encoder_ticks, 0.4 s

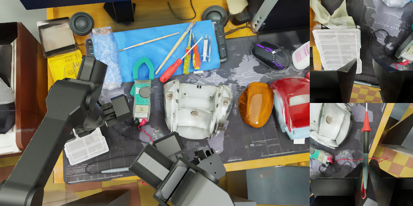R joints 53 73 61 -73 12 119, 160 -61 127, 22 -6 -97, -90 -39 -18, 10. L joints -12 97 70 -65 0 -32, 286 145 68, -2 0 -100, 34 -94 0, 31. Camera 152 1 752, 27 -1 -96, -3 -100 0
2646,2874,2743,1214,2186,3401,10,1907,3150,2850,1314,2053,1680,31

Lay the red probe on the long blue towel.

2646,2874,2743,1214,2186,3401,3,1907,3147,2871,1290,2053,1680,23
